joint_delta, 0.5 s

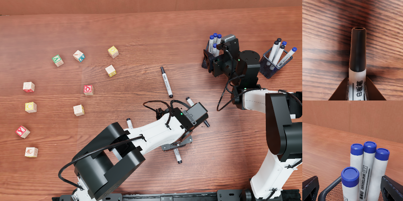R joints 2 114 50 44 -19 -7, 504 -183 109, 88 35 -33, 37 -93 0, 65. L joints -54 114 68 -44 0 -69, 199 -24 13, -1 0 -100, 26 -96 0, 14. Camera 29 32 896, 35 2 -94, -3 -100 -3

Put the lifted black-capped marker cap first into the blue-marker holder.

R489350470401483500501 L592423639329620492486
